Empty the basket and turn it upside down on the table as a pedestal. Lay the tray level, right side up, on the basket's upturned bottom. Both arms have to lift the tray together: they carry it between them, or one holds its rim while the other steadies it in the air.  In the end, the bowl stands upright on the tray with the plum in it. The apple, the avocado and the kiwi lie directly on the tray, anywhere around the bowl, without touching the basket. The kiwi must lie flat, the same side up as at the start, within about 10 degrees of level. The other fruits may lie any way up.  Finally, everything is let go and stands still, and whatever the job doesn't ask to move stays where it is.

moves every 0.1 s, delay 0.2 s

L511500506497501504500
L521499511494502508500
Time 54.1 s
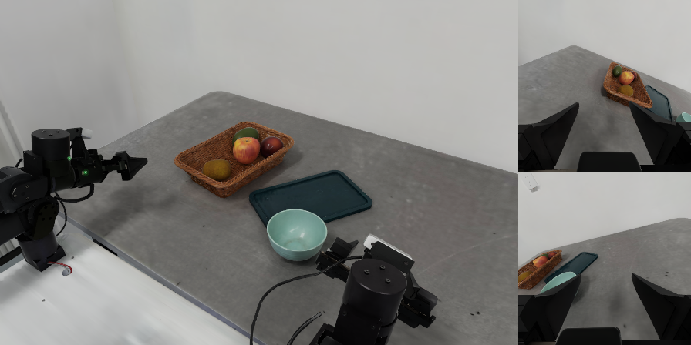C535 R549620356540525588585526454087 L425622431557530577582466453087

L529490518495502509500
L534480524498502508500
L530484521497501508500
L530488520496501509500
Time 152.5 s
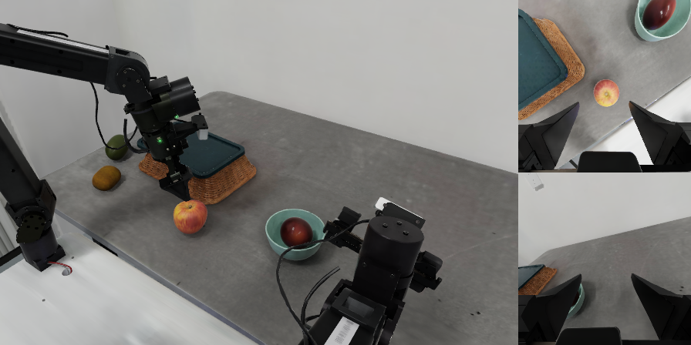C535 R551613365533530590587528459085 L459620406522597507531500405085

R514488495503508496500 L496536493498501503500
R514489495503508496500 L498536495498501503500
R514489495503508496500 L500536497498501503500
R515488496504508495500 L499531498498500503500
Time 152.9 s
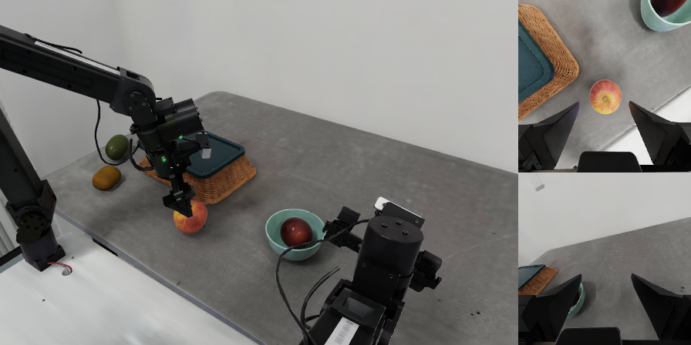C535 R550613365533529590587528459085 L459631405521598506530499405085

R515488496504508495500 L497526497498500503500
R514488496504508496500 L495516496498500503500
R514489495503508496500 L492509496498500503500
R514489495503508496500 L491505496498500503494
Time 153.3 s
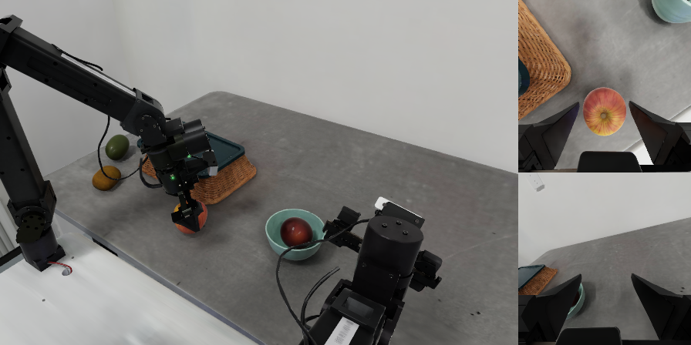C535 R550612366533529590587528459085 L462640405521598506530499405085

R515489495503508496500 L489505495498501504494
R515489495503508496500 L489505495498501504488
R514489495503508496500 L489505495498500504488
R514489496503508496500 L490505496498500504488
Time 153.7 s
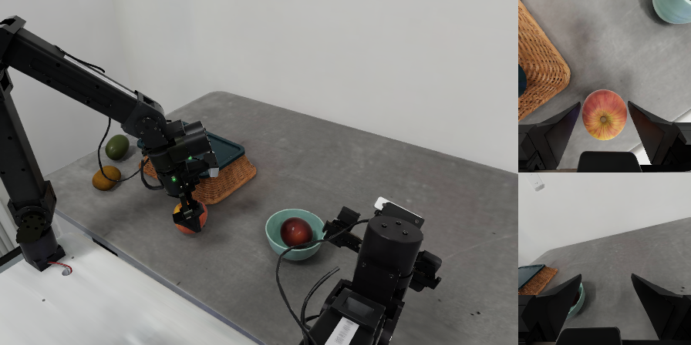C535 R550612366533529590587528459085 L462641405522597506530499405079

R514488496503508496500 L490504496498500504488
R515488495504508496500 L490504495498500504488
R515488495504508496500 L490505495498500504494
R514487495504508496500 L490505496498500504494
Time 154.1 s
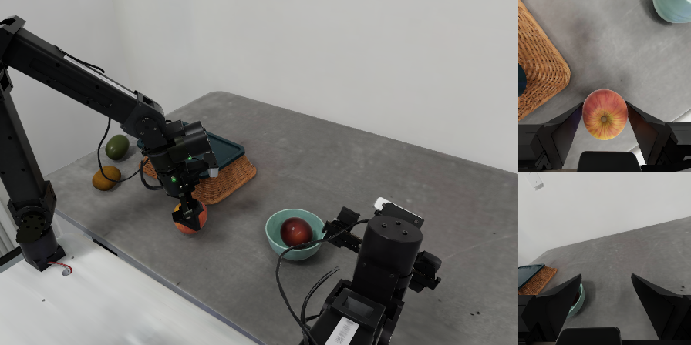C535 R550613366533530590587528459085 L462641405522597506530499405070

R514487496504508495500 L490495496498501504494
R514488496503507496500 L490486496498501504504
R514488496503508496500 L491474496498500504500
R514488496503508496500 L492470496498500504500
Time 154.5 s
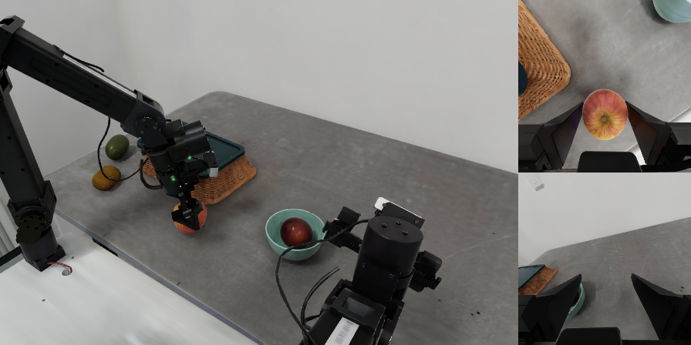C535 R551613365533529590587528459085 L462640405522597506530499405070

R514487496504507496500 L490474496498500505500
R515487495504508496500 L489480496497501505500
R514487495504508496500 L488491495497501505500
R514487496504507495500 L489499495498500504500
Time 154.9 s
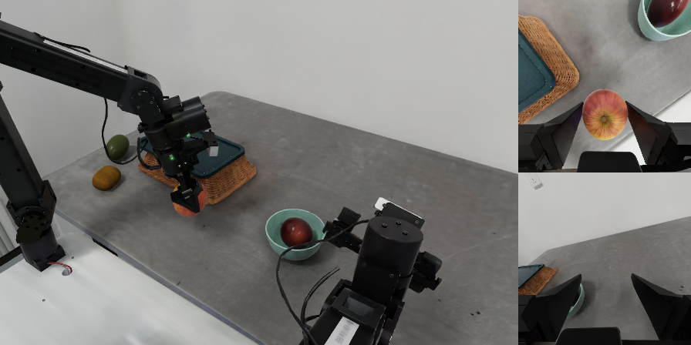C535 R551613365533530590587528459085 L463629406523597507530500405070

R514488496503507495500 L490503495498500504500
R514488496503508496500 L491503495498500504500
R513488496504508496500 L491503495498501504500
R513488496504507496500 L491503495498501504500
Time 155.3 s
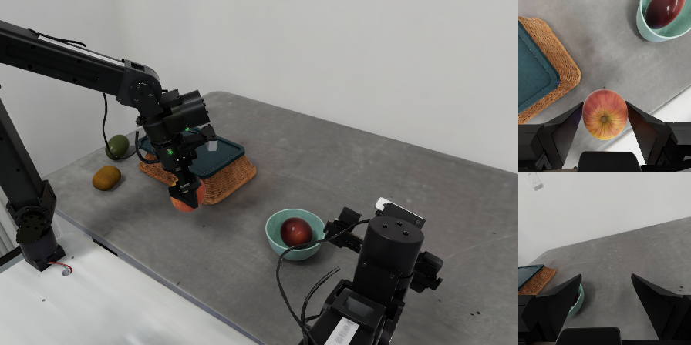C535 R551613365533530590587528459085 L462626406522597506530500405070

R515488495504508496500 L491503496498500504500
R515488495504508496500 L491503495498500504500
R514488496504508496500 L492503495498500503500
R514488496504508495500 L492503496498501503500
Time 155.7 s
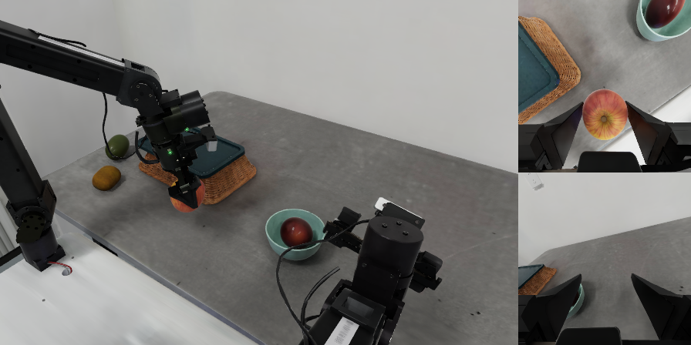C535 R551613365533530590587528459085 L462626406521597506530500405070

R514488496503507495500 L492503496498501503500
R514488495503508496500 L492503496498500503500
R514489495503508496500 L492503496498500504500
R514488496504508496500 L492503496498500503500
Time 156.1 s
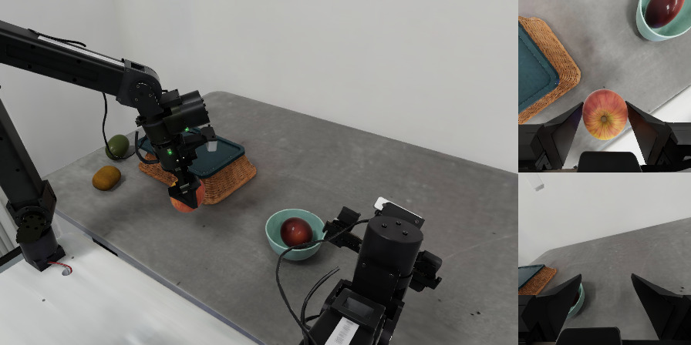C535 R551613365533529590587528459085 L462626406521597506530500405070

R514487496504508496500 L492503496498500503500
R514487496504508496500 L492503495498500503500
R515488495503508496500 L492503495498500504500
R515488495503508496500 L492503496498501504500
R514488495503508496500 L494498507498500504500
R514487496504508496500 L497491518498498503500
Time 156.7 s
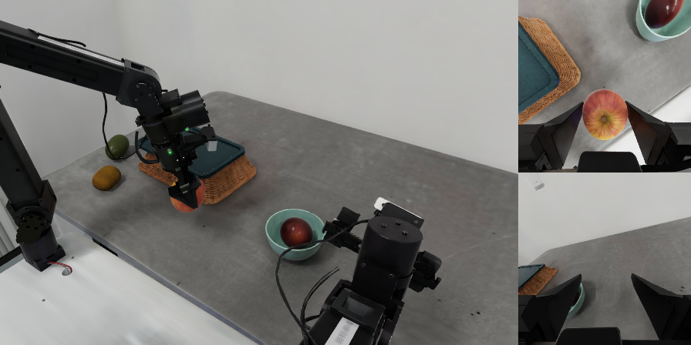C535 R550613365533530590587528459085 L462626406521597506530500405070

R514487496504508495500 L500487526498497503500
R515486496504508495500 L501487527497498504500
R515487496504508495500 L500489524497499504500
R515487496504508496500 L499490523496499504500
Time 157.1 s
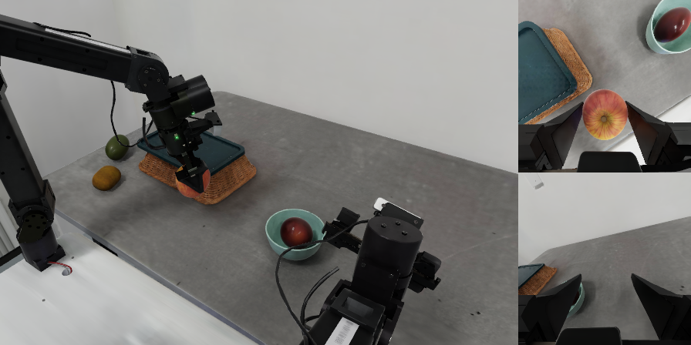C535 R550613365533530590587528459085 L465621415521597509534501406070

R515487496504508496500 L500490524496499504500
R515487495504508496500 L501491525496499504500
R515487495504508496500 L501493525496499504500
R514487496504507496500 L502495525496498503500
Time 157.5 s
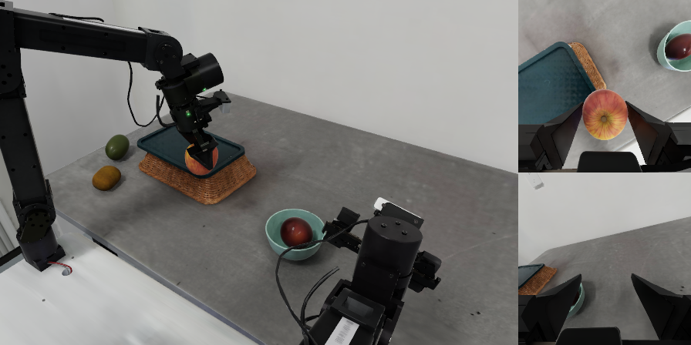C535 R550613365533530590587528459085 L468616428521597509538501408070

R514487496504507496500 L502497525496498503500
R514487496504507496500 L502499526496498503500
R514487496504508495500 L503502527496499503500
R514487496504508495500 L503504525495499503500
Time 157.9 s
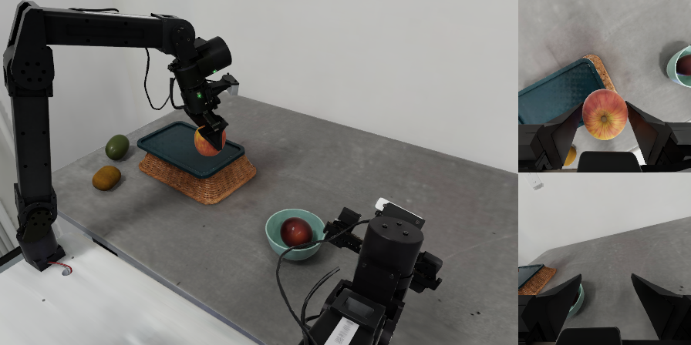C535 R551613365533530590587528459085 L472612441520597511542501409070

R514487496504508496500 L503510524495499503500
R514488495503508496500 L503516523495498503500
R514488495503508496500 L501516516495499503500
R515488495503508496500 L499522505495500503500
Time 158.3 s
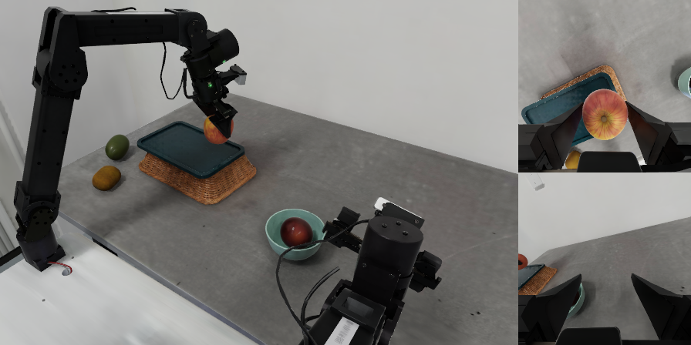C535 R550613366533530590587528459085 L475613455520597511545501411070

R515487496504508495500 L497527497496501502500
R515487496504508495500 L498527494496501502500
R514486496504508496500 L497522494496501502500
R514488496504508496500 L497512494496501501500
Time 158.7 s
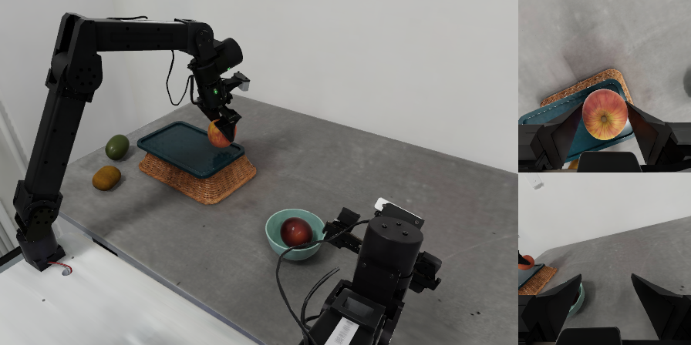C535 R550613365533530590587528459085 L476620460518598511547501412070

R514488495504508496500 L496509492496501502500
R515487495504508495500 L496506491496501502514
R515488495503508496500 L495506491496501502514
R515489496503508496500 L494506492496501502510
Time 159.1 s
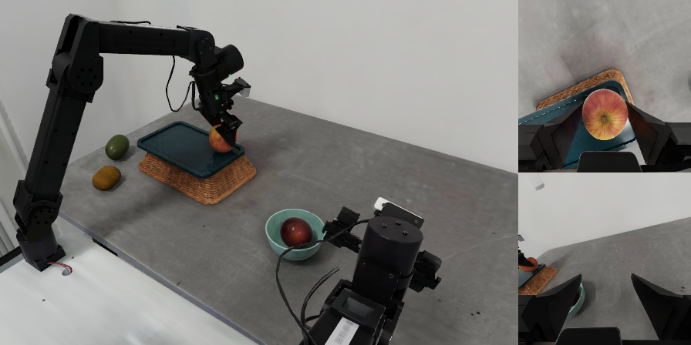C535 R550613366533529590587528459085 L476623460519598511547501412072

R514489496503508496500 L494506492495501503500
R514487496504508496500 L495505491495501503500
R515487495504508496500 L495506491495501502500
R515487495504508495500 L494507491495501503500
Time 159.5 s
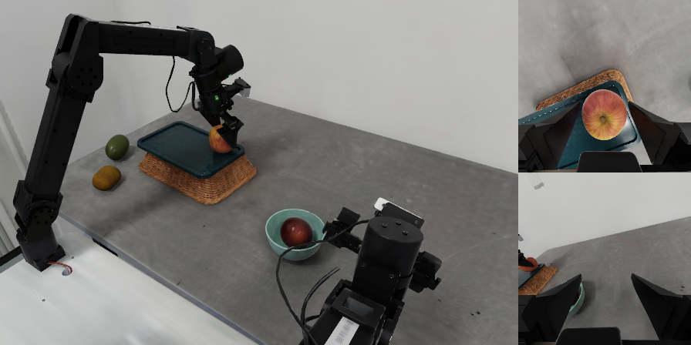C535 R550613365533530590587528459085 L476623460519597511547501412083

R514487496504508495500 L492493489495501503500
R514487496504508496500 L489478488495501503500
R514487496504508496500 L480466486496500502500
R515488495504508496500 L471461483496499502500
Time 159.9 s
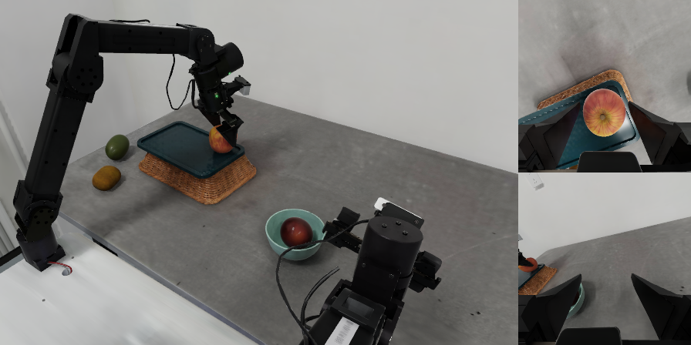C535 R550613366533530590587528459085 L476620460519598511547501412083

R515488495504508496500 L462478483495498503500
R514487496504508496500 L458498483495497503500
R514488496503508495500 L456510484494496503500
R514488496503507495500 L472508488495498502500
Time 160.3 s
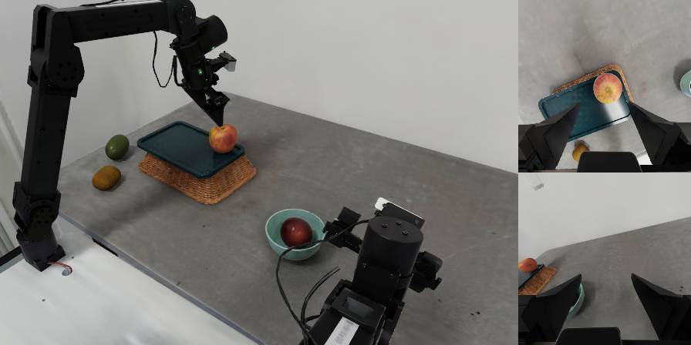C535 R551613365533530590587528459085 L467607458520597513549502413083

R515488495504508496500 L474508489496498501500
R515488495504508496500 L468513486496498501500
R514487496504508496500 L460514486496496501500
R514487496504508496500 L473509489497498500500
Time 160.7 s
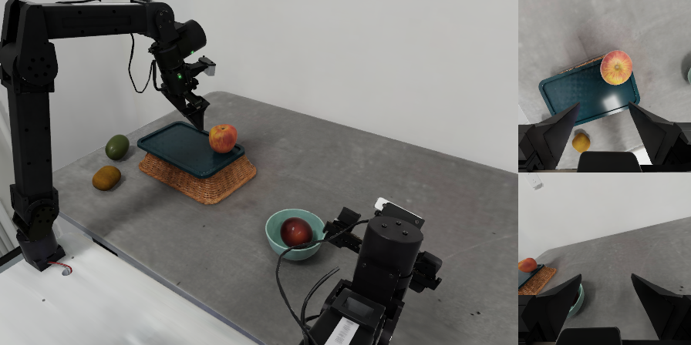C535 R551613365533530589587528459085 L455609455518598513554501416083

R514487496504507496500 L474510488496498500500
R514487496504507496500 L468512487496498500500
R514487496504507495500 L460514486496496501500
R514487496504508495500 L473510487496498500500
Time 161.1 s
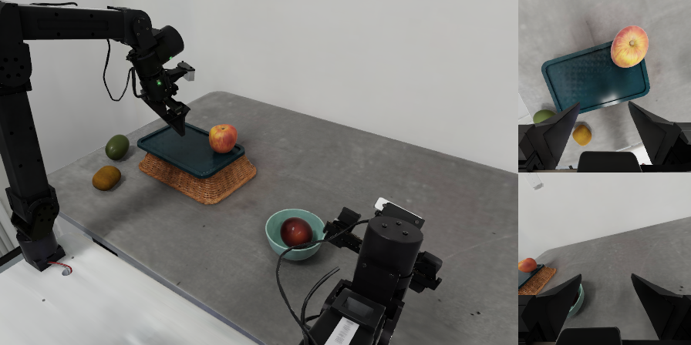C535 R551613365533530589587528459085 L444611454518597514558501419083

R514487496504508496500 L474510486496498500500
R513488496503507496500 L469512486496498500500
R514488495503508496500 L461513485496497500500
R514488495503508496500 L474511487496499500500
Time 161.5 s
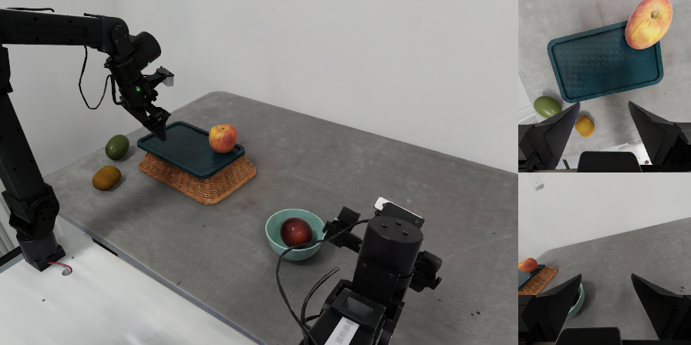C535 R551613366533529590587528459085 L432614452518597516563502422083

R514487496504508496500 L475511486496499499500
R514487496504508496500 L470512485496498499500
R515487496504508495500 L463513484495496500500
R515487496504508495500 L476510486495498499500
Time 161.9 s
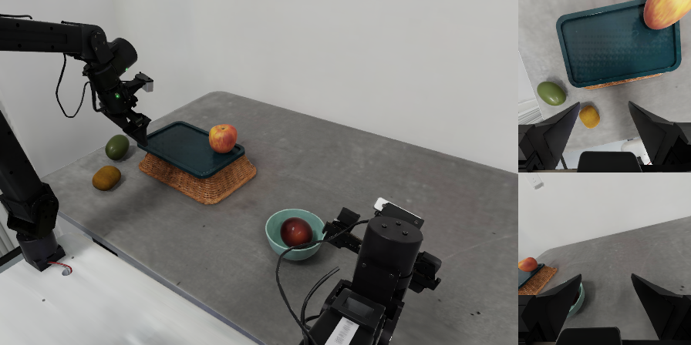C535 R550613365533530590587528459085 L420617450517597518567502425083

R515487496504508495500 L477510486496499499500
R515488495504508496500 L476511485496499498500
R515488495504508496500 L474511485496498499500
R514488495503508496500 L481510486495499498500
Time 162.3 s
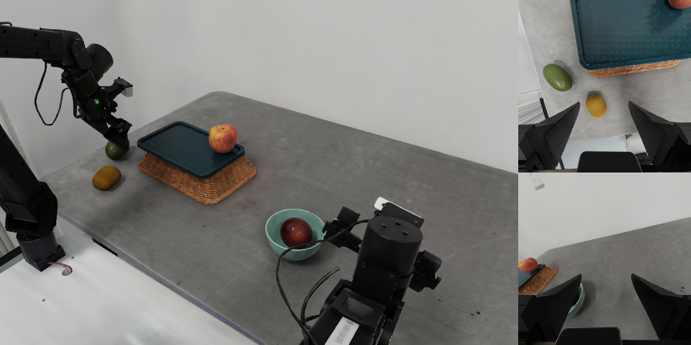C535 R550613366533529590587528459085 L409619448516597519571502429083

R514488496503508496500 L488508487496500498500
R514488496503507496500 L491507487496501498500
R514487496504508496500 L493507487496501497500
R514487496504508496500 L494507488495500497500
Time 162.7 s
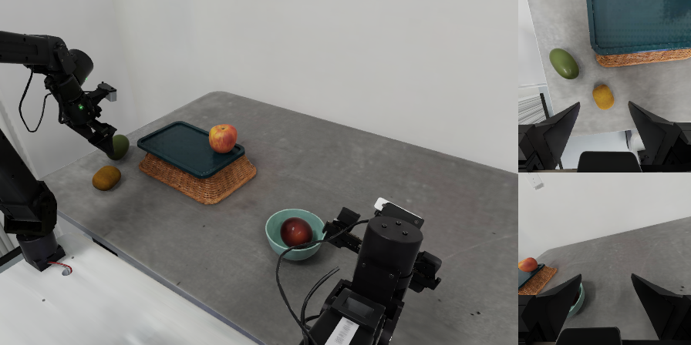C535 R550613365533530590587528459085 L400621447515597520573503432083

R514486496504508496500 L496506488495500497500
R515486495504508495500 L496506488495501498500
R515487495504508495500 L497507487495501498500
R515487495504508496500 L497506487496500498500
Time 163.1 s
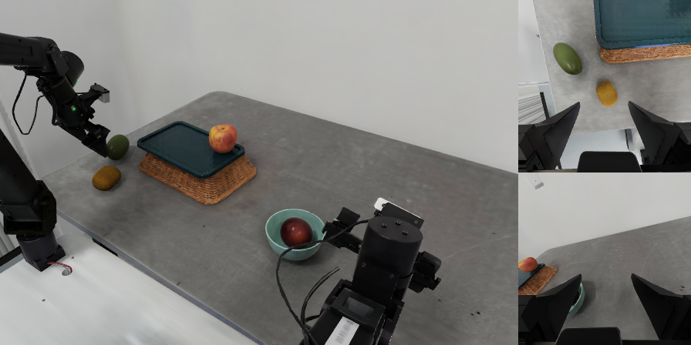C535 R550613365533530590587528459085 L397622447515597520574502433083

R514487496504508496500 L499506488496500497500
R514487496504508496500 L501505489496501497500
R514488496504507496500 L504505489495501497500
R515487495504508495500 L505504489495501497500
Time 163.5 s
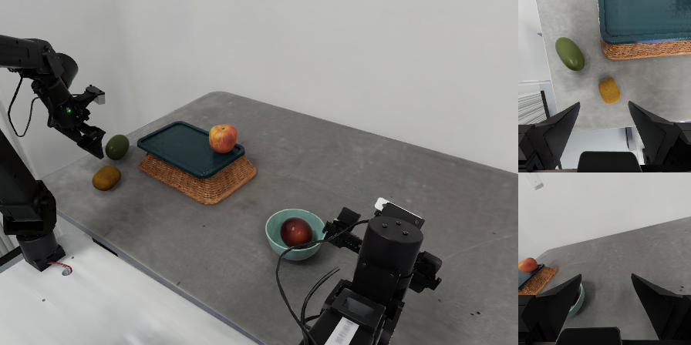C535 R550613365533530590587528459085 L394623446515597520575503434083

R514487496504508495500 L505504489495501497500
R514487496504507496500 L505504489495501497500
R514488496503508496500 L505504489495501497500
R514488496503508496500 L505503489496501497500
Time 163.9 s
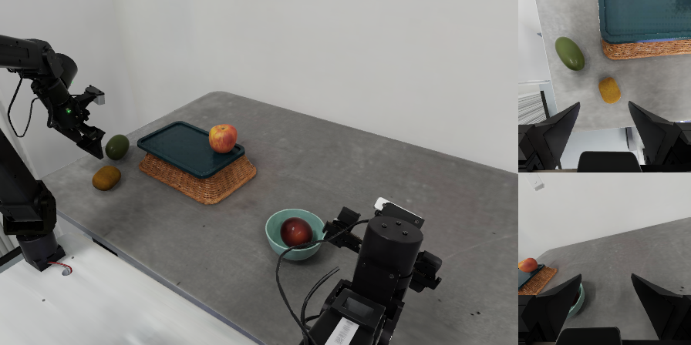C535 R551613365533529590587528459085 L394623446515597520575502433083

R514488496503508496500 L505503489496501497500
R515488495504508496500 L505504489495501497500
R515487495504508496500 L504504489495501498500
R514487495504508496500 L504504489495501498500
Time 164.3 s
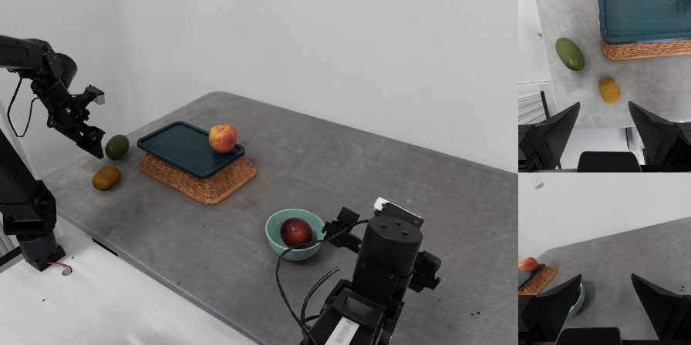C535 R550613366533530590587528459085 L394623446515597520575502433083

R514487496504508495500 L504504489495501498500
R514488496503507496500 L504504489495501498500
R514488496503508496500 L504503489496501498500
R514488495504508496500 L504503489496501498500
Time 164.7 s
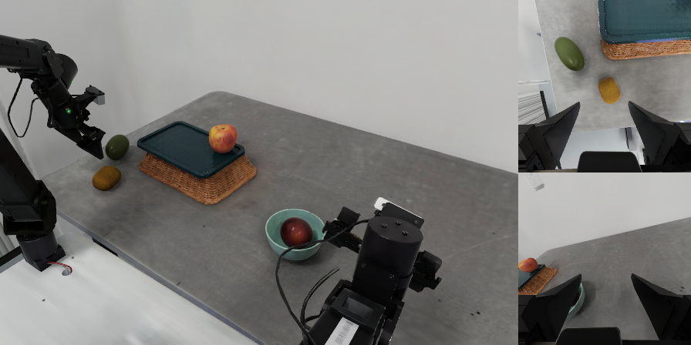C535 R550613365533529590587528459085 L394623446515597520575502433083

R514487496504508496500 L504503489496501498500
R515487495504508496500 L504504489495501498500
R515488495503508496500 L504504489495501498500
R515488496503508495500 L504504489495501498500
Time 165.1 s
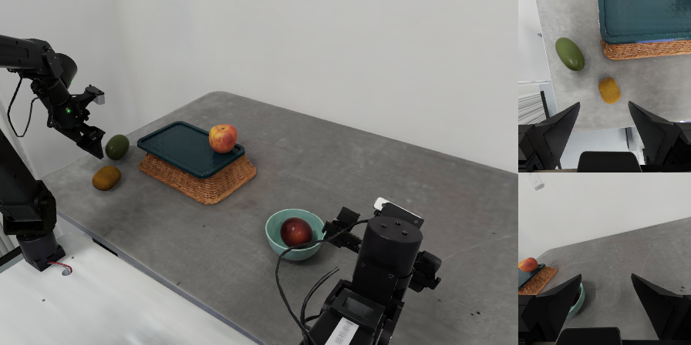C535 R550613365533530590587528459085 L394623446515597520575503433083

R514488496504508496500 L504504489495501498500
R514487496504507496500 L504504489495501498500
R515487496504508496500 L503503491496501498500
R514487496504508495500 L503503492497501498500
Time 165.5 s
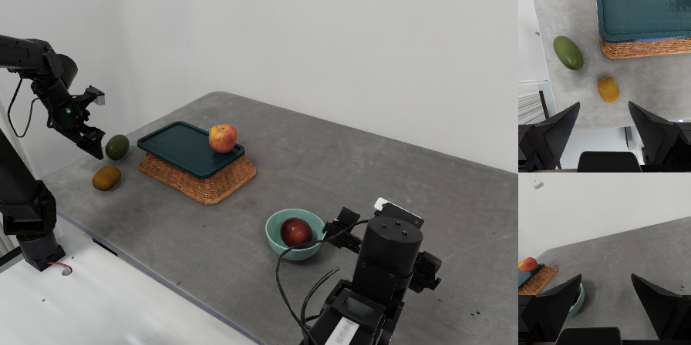C535 R550613365533530590587528459085 L394623445515597519574502433083

R514487496504507495500 L504503492497501498500
R514487496504508495500 L504503492497500498500
R514487495504508496500 L503503493497500498500
R514487496504508496500 L503503493497500498500
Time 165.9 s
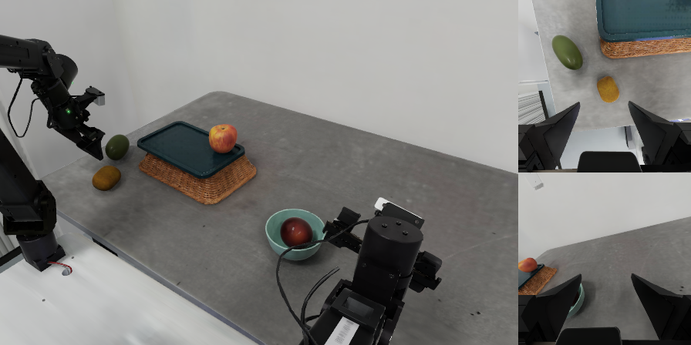C535 R551613365533530590587528459085 L394623445515597519574501433083

R515488495503508496500 L503503493497500498500
R515488495503508496500 L506510492499497496500
R514488495503508496500 L509517491501494495500
R514488496504508496500 L511526493503491494500
